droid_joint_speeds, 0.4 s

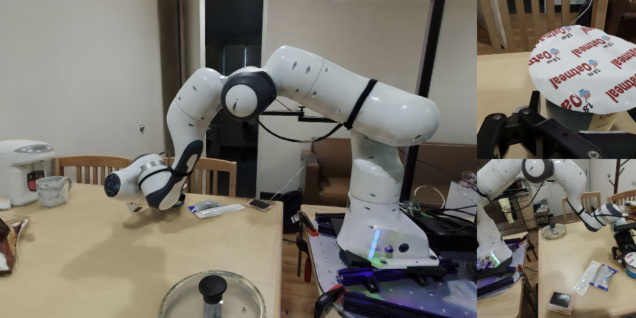R joints 5 66 -15 -76 -56 114 -44, 651 -279 33, -15 -88 -44, -99 17 0, 88. Camera 252 618 420, 14 -96 -23, -99 -15 2

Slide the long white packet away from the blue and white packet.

[0.00, 0.00, 0.00, 0.00, 0.00, 0.00, 0.00, 0.00]
